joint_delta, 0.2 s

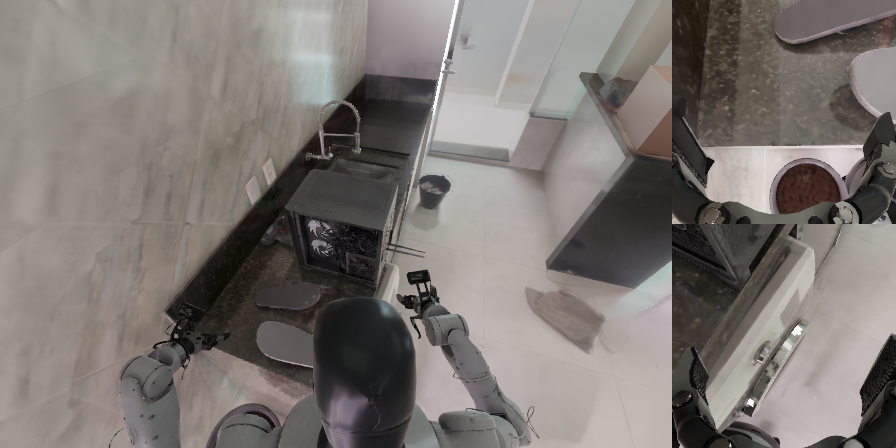R joints -68 -49 85 -135 -56 26 80, 462 -249 178, 83 11 -55, 13 -99 0, 121. L joints 101 -52 -145 -121 12 -32 -79, 361 446 201, 78 -29 -55, -38 -92 -5, 121. Camera -79 19 1103, 70 0 -71, -4 -100 -4

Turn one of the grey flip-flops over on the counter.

R519501501506524489524500
